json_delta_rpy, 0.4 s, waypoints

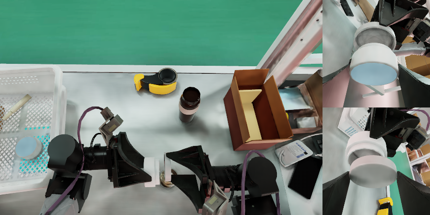R 233 -32 251, 3 100 0, 59 -2 81, 72. L 237 30 244, -1 -100 0, -56 0 83, 72. Camera 149 0 786, 43 -3 -90, -6 -100 0

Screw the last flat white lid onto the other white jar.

{"right": {"position": {"x": -9.8, "y": 0.0, "z": -6.9}, "rotation": {"roll": 0.0, "pitch": -0.3, "yaw": 1.0}, "grip": 0.36}, "left": {"position": {"x": 0.1, "y": -0.2, "z": 0.1}, "rotation": {"roll": -0.3, "pitch": -0.3, "yaw": 0.0}, "grip": 0.35}}
